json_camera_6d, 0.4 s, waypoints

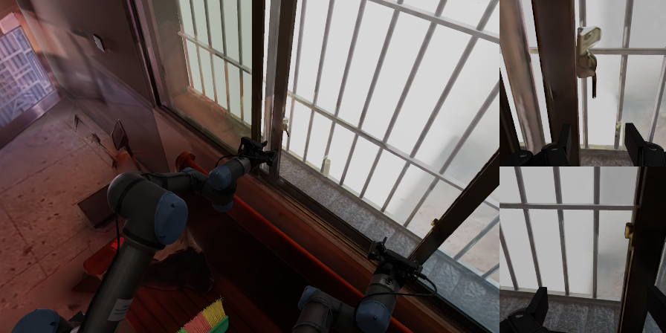R 470 250 1040, 55 -44 71, 82 43 -37, 87. L 84 -79 1326, 62 -40 68, 77 49 -42, 50. Camera 1359, 0 -65 -76
{"right": {"position": [0.470, 0.250, 1.040], "rotation": [0.148, -0.789, -0.597, 0.822, 0.434, -0.369], "gripper": 0.087}, "left": {"position": [0.084, -0.079, 1.326], "rotation": [0.166, -0.775, -0.609, 0.766, 0.491, -0.415], "gripper": 0.050}}

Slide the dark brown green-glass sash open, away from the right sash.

{"right": {"position": [0.470, 0.250, 1.040], "rotation": [0.147, -0.788, -0.598, 0.823, 0.433, -0.368], "gripper": 0.088}, "left": {"position": [0.045, -0.048, 1.284], "rotation": [0.167, -0.775, -0.610, 0.764, 0.492, -0.417], "gripper": 0.088}}
